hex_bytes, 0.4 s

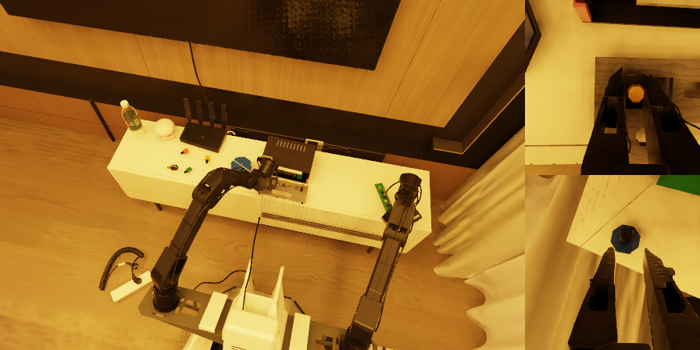R 607 1269 554, 48 88 -1, -32 18 93, 17. L 23 1275 726, 15 81 56, 97 -1 -25, 10. Camera 1320, 1 86 51, 100 -1 0

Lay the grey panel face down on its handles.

7FE7FF975800800800D1781080E78380C7F8812C6F
